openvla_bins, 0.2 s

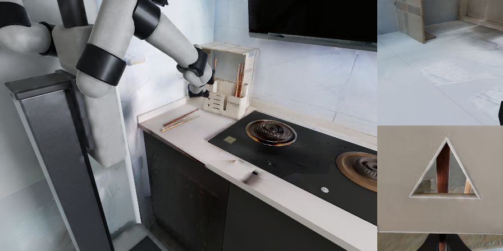R 127 -281 1169, 57 -47 67, -82 -27 51, 5. L -114 -467 933, 54 24 80, -43 90 2, 89. Camera 557, -1 -87 -49

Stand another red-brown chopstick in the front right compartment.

130 131 129 128 128 128 0 128 128 128 128 128 128 252
